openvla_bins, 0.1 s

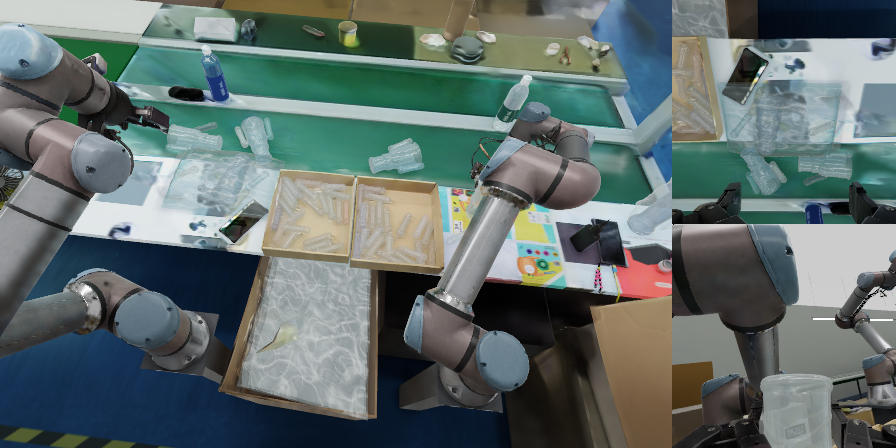R 439 -105 1030, -58 56 -59, -81 -42 41, 54. L -422 -217 791, 4 6 100, -99 -11 5, 87. Camera 1003, 2 -51 -86

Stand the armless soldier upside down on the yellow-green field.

128 128 128 112 144 112 42 128 128 128 128 128 128 254
